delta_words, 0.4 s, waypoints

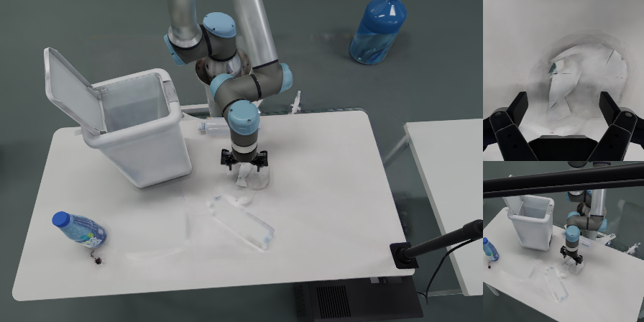R -1 911 433, 0 100 0, 100 0 -5, 88. Camera 952, -1 89 45, 100 1 0

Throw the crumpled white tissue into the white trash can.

R left 1 down 7 away 1 close 40
